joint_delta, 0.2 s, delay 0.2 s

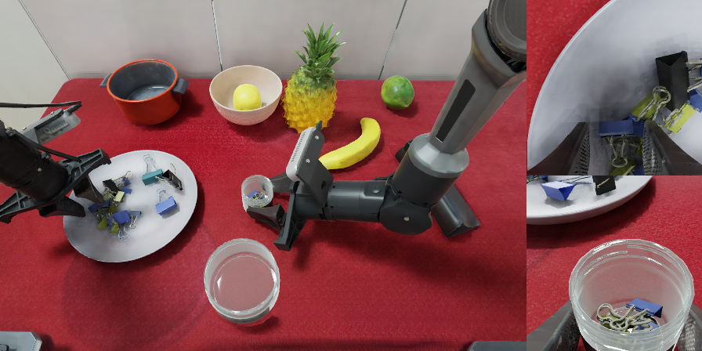R joints 29 131 -34 -41 -64 -3, 266 -8 26, 30 85 -44, 94 -34 -1, 51. L joints 3 99 -30 -33 18 0, 247 276 37, 17 -14 -98, 51 -83 21, 28. Camera -2 -22 458, 59 2 -81, 2 -100 -1

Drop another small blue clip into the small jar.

R500500500500500500496 L497507500500499504499
